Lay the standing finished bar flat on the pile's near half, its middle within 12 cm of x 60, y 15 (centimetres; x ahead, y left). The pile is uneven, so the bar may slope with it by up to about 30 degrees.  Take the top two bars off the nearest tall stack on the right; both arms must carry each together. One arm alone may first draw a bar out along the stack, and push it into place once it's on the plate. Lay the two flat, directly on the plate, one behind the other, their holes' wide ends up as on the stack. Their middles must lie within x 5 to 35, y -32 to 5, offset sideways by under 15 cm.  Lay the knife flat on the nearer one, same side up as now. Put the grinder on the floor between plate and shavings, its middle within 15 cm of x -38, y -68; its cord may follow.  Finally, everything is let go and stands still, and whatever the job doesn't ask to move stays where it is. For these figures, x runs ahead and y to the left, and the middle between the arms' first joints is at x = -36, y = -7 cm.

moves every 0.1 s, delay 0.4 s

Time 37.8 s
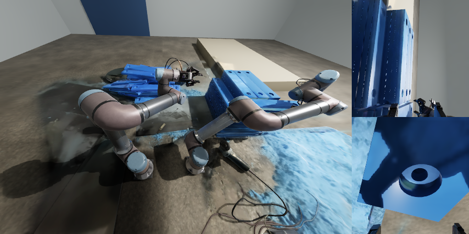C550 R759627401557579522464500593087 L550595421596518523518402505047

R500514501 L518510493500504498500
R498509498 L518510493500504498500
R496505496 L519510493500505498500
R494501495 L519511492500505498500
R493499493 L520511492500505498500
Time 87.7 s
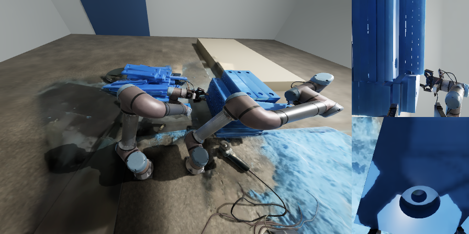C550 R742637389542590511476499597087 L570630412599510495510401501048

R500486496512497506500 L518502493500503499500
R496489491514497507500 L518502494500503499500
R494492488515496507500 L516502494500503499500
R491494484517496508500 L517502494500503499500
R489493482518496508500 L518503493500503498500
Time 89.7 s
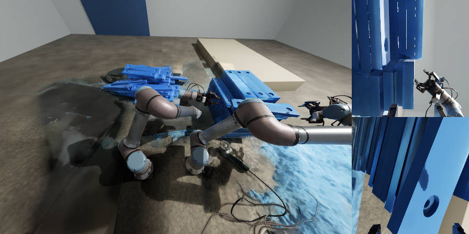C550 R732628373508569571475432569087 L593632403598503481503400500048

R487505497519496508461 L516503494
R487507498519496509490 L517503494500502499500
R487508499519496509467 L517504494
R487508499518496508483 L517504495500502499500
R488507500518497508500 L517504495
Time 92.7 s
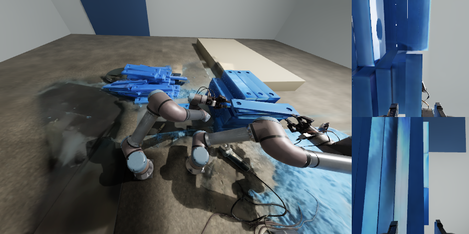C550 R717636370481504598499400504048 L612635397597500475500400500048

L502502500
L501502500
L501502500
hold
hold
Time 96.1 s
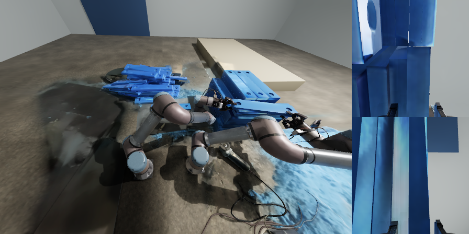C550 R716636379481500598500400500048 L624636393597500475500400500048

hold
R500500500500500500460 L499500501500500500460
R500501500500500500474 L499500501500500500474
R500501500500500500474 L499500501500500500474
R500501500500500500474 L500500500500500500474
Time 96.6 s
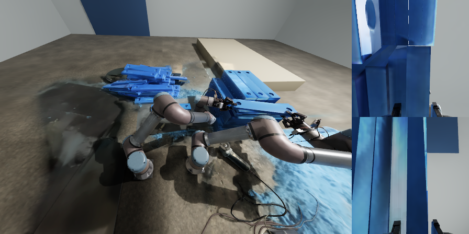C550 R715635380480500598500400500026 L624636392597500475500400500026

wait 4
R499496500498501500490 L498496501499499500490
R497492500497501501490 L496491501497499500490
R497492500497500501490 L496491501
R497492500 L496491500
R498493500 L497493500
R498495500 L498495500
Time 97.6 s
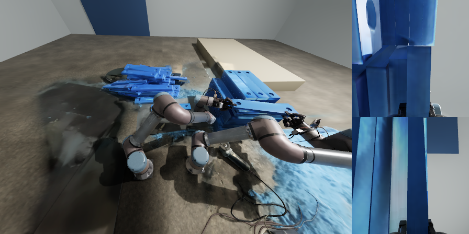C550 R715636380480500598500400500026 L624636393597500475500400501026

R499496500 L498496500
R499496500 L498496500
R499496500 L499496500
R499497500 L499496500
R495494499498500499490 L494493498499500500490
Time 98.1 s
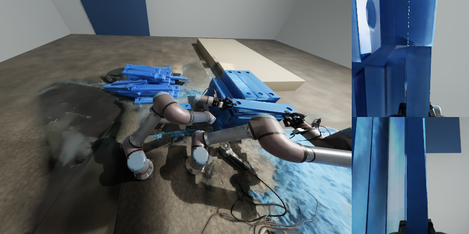C550 R714635380480502598501400502026 L623635393597500475501400503026

R490492498497500500490 L489491496498499500490
R486489497495500500490 L485488494496499500490
R483487496495499500490 L481486492495498500490
R481486496494499500490 L480486492495498500490
R481487496494499500490 L480486492495498500490
R478484495492499500490 L476483492493498501490
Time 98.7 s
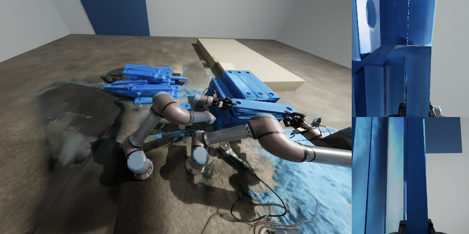C550 R713634380480503598501400504026 L622634392597500475501400504026

R474482495491499500490 L473481492491497501490
R474482496490499501490 L472481493491498501490
R474482497490499501490 L473482494491498501490
R476484497491500501490 L474483495491498501490
R481486498493500500490 L479486497493498500490
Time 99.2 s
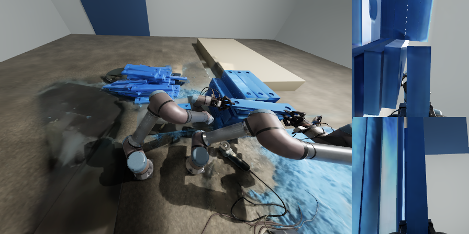C550 R707630379478510597502401510026 L616631390597499477502401511026

R481487498493500500490 L480487498493498500490
R481487498492500500490 L480487499493498500490
R480487498492500500490 L479487499492498500490
R483489499493500500490 L482488499493499500490
R482489499492501500490 L481488500493499501490
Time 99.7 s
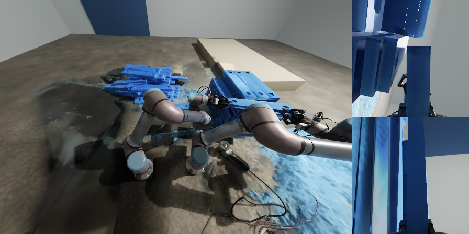C550 R700626378477518596503402520026 L609626388598499479503402520026

R482489500492501501490 L481488500492499501490
R480488500491501501490 L479487500492499501490
R483489501492500501490 L482489500492499501490
R482489501491500500490 L481489501492498501490
R481489502491500500490 L480489502492498501490
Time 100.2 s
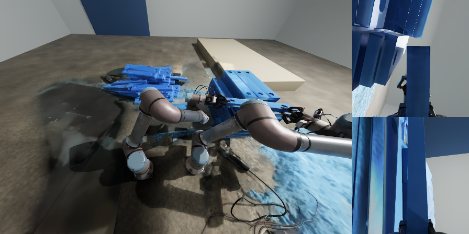C550 R695623378477526594503404527026 L604624388598498481503404528026

R480489502490500500490 L479489502491498501490
R478488502490500500490 L478488503491498502490
R478488502490501501490 L477488503490498502490
R478488502490501501490 L477488503490498502490
R477489503491501501490 L476489503491498502490
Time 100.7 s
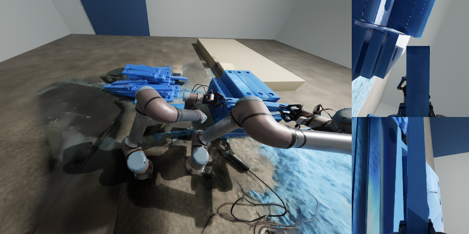C550 R689621378477534591504407536026 L598621389598498482505407536026

R477489503492500500490 L476489503492497502490
R477490503493500500490 L476490503493497502490
R477490503493500500490 L476490503494497502490
R477490503493500500490 L476490504494497502490
R476490504493500500490 L476490504494497502490
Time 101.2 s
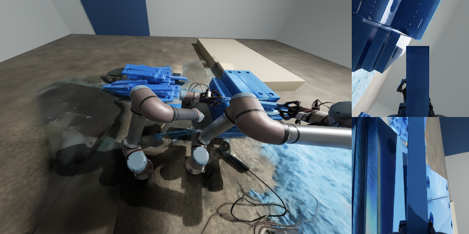C550 R683618379477543587506411545026 L591618390599498485506411546026

R476490504494500500490 L475490504494497502490
R480492503495500500490 L479492503495498501490
R480492503496501500490 L479492503497497502490
R480492503 L479493503498497502490
R479492503 L478493503499496503490
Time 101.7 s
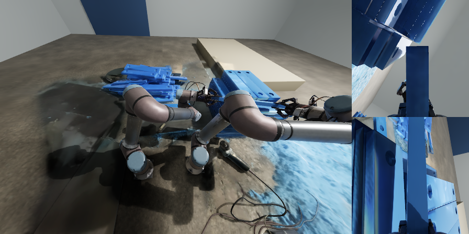C550 R676615380476549584506415551026 L585616391599500488506415552026

R478492503 L477493503499495503490
R477492503498500500490 L476493504499495503490
R476492504 L475493504499495503490
R476492504 L475493504499495503490
R479493503 L478493504499495503490
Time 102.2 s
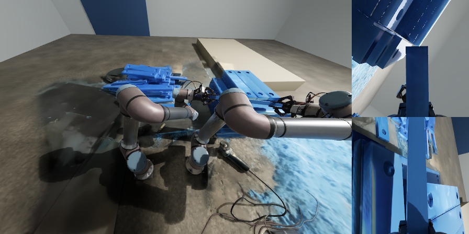C550 R670614381477552582507416554026 L578614392600502491507417555026

R479493503 L478494504500495503490
R479493504499500499490 L478494504500494504490
R478493504 L477494505500493504490
R477493505 L476493505500493505490
R476493505499500500490 L476493505500492505490
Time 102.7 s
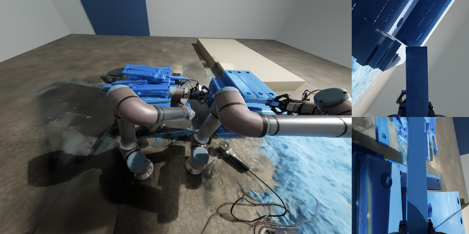C550 R663612382476553582507417555026 L572612393600505495507418556026

R476493505 L475493505500492505490
R476493505498500500490 L476494505500492505490
R476493505 L476494506500493505490
R476493505 L476494506500493505490
R476494506 L475495506500493505490
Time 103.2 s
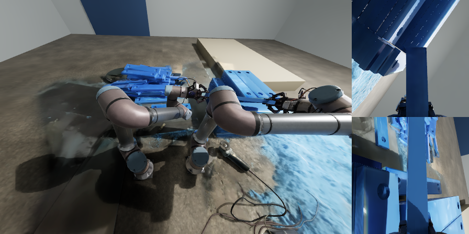C550 R656610383476553581507418556026 L565611395599510502507418557026

R476494506 L475495506500492505490
R475494506 L475495506500492505490
R475494506 L475495506500492505490
R478494505 L477495506500493505490
R478494506 L477495506501493505490
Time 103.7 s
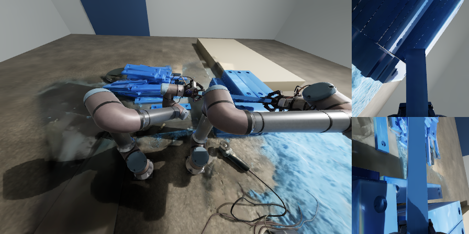C550 R649609384476554580507418557026 L558609397598516510507419558026

R477495506499501500490 L477496506501493505490
R477495506 L476496506501493505490
R476495507 L476497506501494504490
R476496507 L475497506500494504490
R475496507 L475497506500494504490
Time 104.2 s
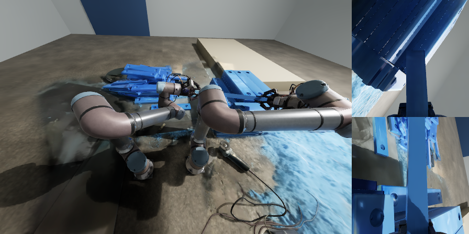C550 R642608386476555580507419558026 L551608399596521517507419558026

R475496507 L475497506500494504490
R479496506 L479497505500495504490
R479497506 L479498505501496503490
R479498506 L479499505501496503490
R478499507 L478500505501497502490
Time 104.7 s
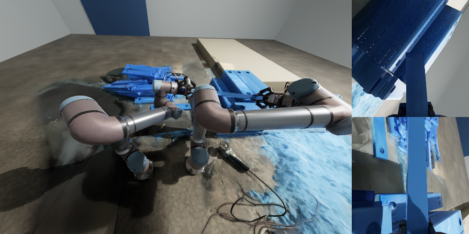C550 R635607388477555580508419558026 L544607401594525524507419559026

R477499507 L477500506501497502490
R476500508 L476501506500497502490
R475500508 L476501506500497502490
R475500508 L476501506500497502490
R479500507 L479501505500497501490
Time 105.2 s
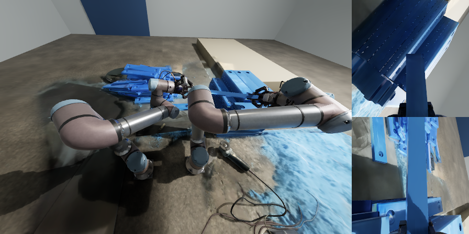C550 R629607390477555580508419558026 L538607402592528528507419559026

R479501507500499499490 L480502504501497501490
R479502507 L480503504
R478504508 L479505504501497501490
R477505508 L478506504501497502490
R477506508 L477506504500497502490
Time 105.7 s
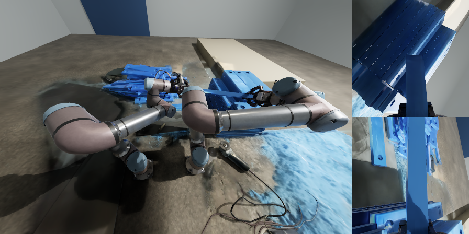C550 R623607392477555580507419558026 L531608405590530531507419559026

R477506509500499500490 L477506504500497502490
R477506509 L477507504500498502490
R480505508 L481506503
R480506508 L481507503501498501490
R481507508500499500490 L481508503501498501490
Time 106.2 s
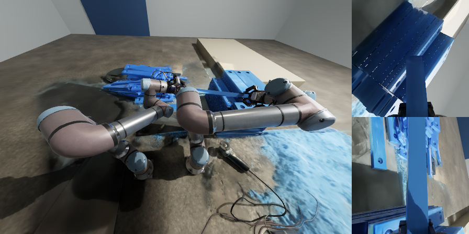C550 R616609394476556580507419558026 L524610406589531534506419559026

R480508508 L481509503501497501490
R479509509 L480509503501497501490
R479509509500498500490 L480510503500497501490
R479510509 L479510503500497501490
R479510509 L479510503500497501490
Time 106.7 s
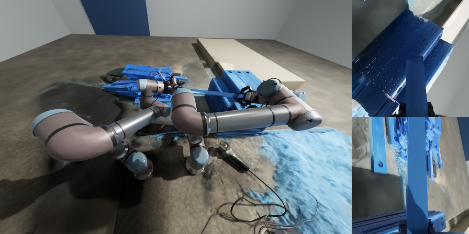C550 R610611396476556579506419559026 L518612408588533536506419559026

R481508508 L482508503
R482509508 L483509503501497501490
R482510508500499500490 L483510503
R482511508 L482511502501497501490
R481512509500498500490 L482512502
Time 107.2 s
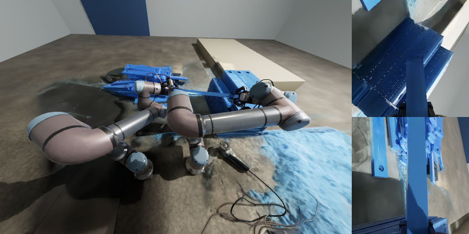C550 R604614399474556579505419559026 L512615409586534539505420559026

R480512509 L481512502501497501490
R480512509 L481513503
R480513509500498500490 L481513503501497501490
R483511508 L484511502
R483511508 L485512502500498501490
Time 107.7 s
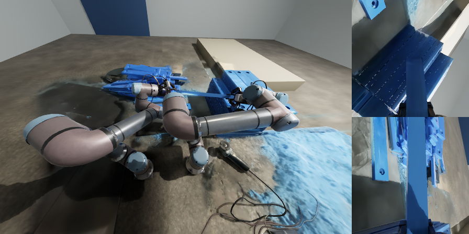C550 R599618401473556579505419559026 L507619410584535541504419559026

R484512508 L485512502500498501490
R483513508501498500490 L484513503500497501490
R483514508 L484514503
R482514509 L483515503500497501490
R482514509 L483515503
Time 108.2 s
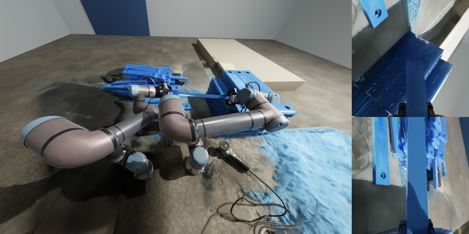C550 R594622404472556578504419559026 L502623411583535544503419559026

R482514509500498499490 L483516502501497501490
R484512508 L486513502
R485512508 L486514502
R485513508 L486514502501498501490
R484514508500498500490 L485515502
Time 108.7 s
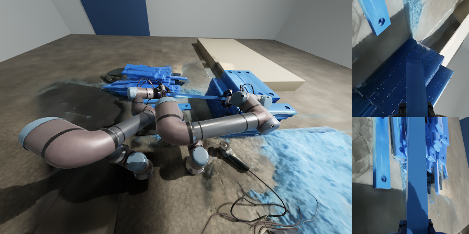C550 R589627406471555578503419559026 L496627412581536546502419559026

R483515508 L485515502500498501490
R483515508 L484516502500497501490
R483516509 L484516502
R483516509500498500490 L484517502500497500490
R485513508 L487514502
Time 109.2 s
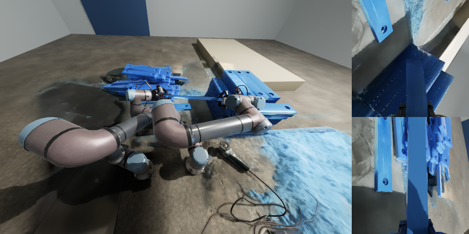C550 R585631408470556577502419559026 L492632413579537548502419559026

R486513508 L487514502500498500490
R486513507 L487514502501498500490
R485515508 L487515502501498501490
R484516508500498500490 L486516502
R484516508 L486517502501498501490
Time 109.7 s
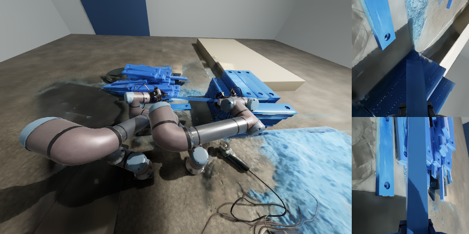C550 R580636411468556577501419559026 L487637414578538551500419559026

R484516508 L486518502500498501490
R484516509 L486518502
R486514507 L488515502500498500490
R486514508501498500490 L488515502
R486514507 L488515502500498500490
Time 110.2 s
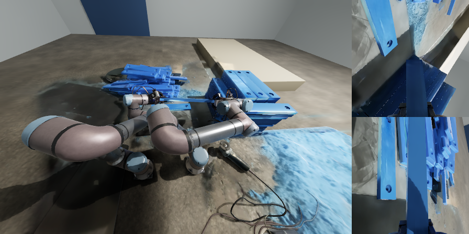C550 R576641413467556576500419559026 L483642415576538552500419559026

R485515508 L487516502
R485517508 L487517502501498501490
R485517508 L487518502
R485517508500498500490 L487518502501498501490
R485517509 L487518502
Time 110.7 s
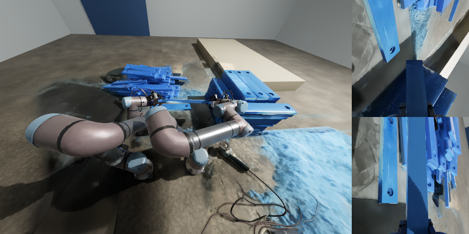C550 R572645415466556576499419559026 L479647416575539554499419559026

R487515507 L489515502500498500490
R487515507 L489515502
R487516507 L489516502500498500490
R486517507500499500490 L488517502
R486518508 L488517502
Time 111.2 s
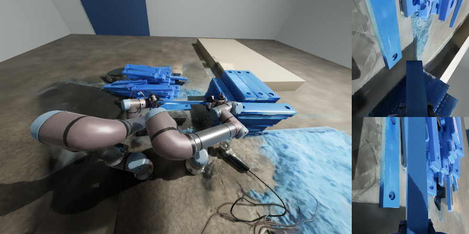C550 R568651418465556575498419559026 L475652417573539556498419559026

R485518508500498500490 L487518502500498501490
R485518508 L487518502
R485518508 L487518502
R487515507 L489516502
R488516507 L490516502501499500490
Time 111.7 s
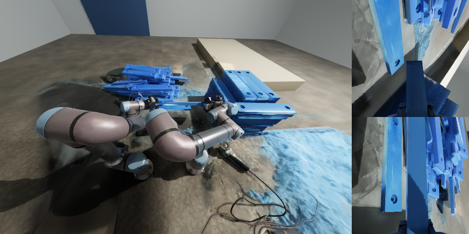C550 R564656420465556575497419559026 L471657418572539557497419559026

R488516507500499500490 L490516502
R487517507 L489517502501499500490
R486518507500498500490 L489518503
R486519507 L488518503500498500490
R486519507 L488519503
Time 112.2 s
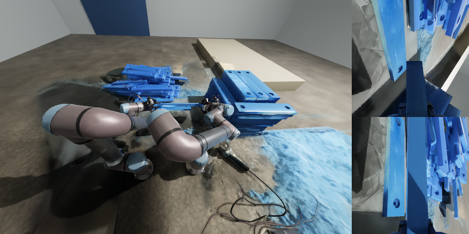C550 R560661422464556575497419559026 L467663419571540558497419559026

R486519507 L488519503
R488516506 L490516502
R488516506 L490516502501499500490
R488516506500499500490 L490516503
R487517507 L489517503
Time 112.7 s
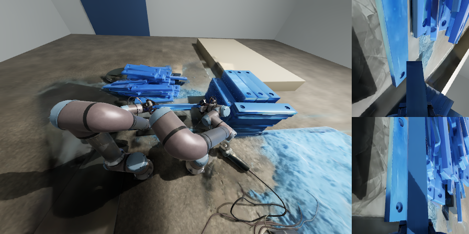C550 R556667424463556574496419559026 L463668420570540560495419559026

R486518507 L489518503
R486519507 L488518503500499501490
R486519507500499500490 L488518504
R486519507 L488518504
R488516506 L490516504
